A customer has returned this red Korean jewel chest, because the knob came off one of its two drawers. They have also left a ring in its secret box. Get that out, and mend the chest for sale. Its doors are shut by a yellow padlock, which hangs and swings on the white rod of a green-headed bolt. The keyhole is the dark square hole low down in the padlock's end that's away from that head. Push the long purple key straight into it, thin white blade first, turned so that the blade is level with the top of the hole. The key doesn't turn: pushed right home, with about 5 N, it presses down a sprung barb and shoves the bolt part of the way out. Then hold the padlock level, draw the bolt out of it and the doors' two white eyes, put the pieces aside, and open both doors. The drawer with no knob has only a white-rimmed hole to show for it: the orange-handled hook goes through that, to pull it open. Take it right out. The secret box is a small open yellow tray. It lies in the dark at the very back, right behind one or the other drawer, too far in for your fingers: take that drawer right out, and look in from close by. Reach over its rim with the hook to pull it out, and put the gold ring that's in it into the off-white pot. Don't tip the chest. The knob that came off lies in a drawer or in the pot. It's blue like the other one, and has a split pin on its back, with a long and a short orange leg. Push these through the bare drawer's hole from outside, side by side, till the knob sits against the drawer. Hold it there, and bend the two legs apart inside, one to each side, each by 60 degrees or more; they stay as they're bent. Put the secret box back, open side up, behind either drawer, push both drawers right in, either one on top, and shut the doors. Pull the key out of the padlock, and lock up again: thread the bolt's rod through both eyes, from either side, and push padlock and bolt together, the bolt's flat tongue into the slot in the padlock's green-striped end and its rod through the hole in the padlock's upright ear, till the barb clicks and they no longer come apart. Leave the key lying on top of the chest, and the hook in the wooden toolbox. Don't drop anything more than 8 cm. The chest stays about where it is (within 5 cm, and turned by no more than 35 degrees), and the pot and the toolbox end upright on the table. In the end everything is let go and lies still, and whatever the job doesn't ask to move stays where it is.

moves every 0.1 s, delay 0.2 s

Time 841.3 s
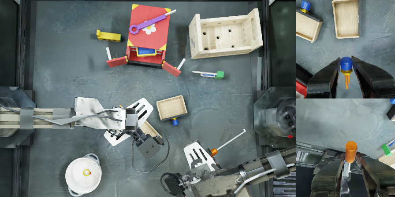C586 R542698217530594519451498587016 L482705245509599495427503432017

R516478533499507504490 L486495485500514500490
R511484525499505502490 L489496487500511500490
R512487526499504502490 L490497487500511500490
R514488530499504502490 L489497487500512500490
R515486537499506503490 L487497485500514500490
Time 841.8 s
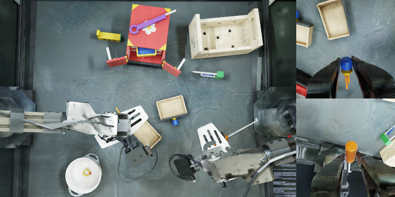C586 R547690228526595515459497591016 L477705243508600495417504445017

R511490528499505502490 L490497487499511500490
R511493528499504502490 L491499488500511500490
R513495532499504502490 L490500487500512500490
R515494538499505503490 L489500485500514500490
R511496529500505502490 L492500487500511500490
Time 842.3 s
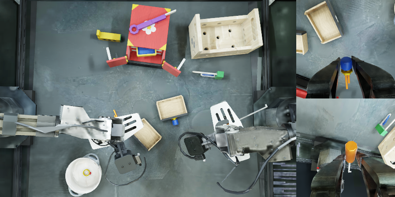C586 R553685240523597511464498593016 L473705240506600495408504460017

R510498529500504501490 L492501487500511500490
R511500532499504501490 L491501487500512500490
R514500540499505502490 L490502485500514500490
R510500530500505502490 L493501488500511500490
R510502529500504501490 L493502487500511501490
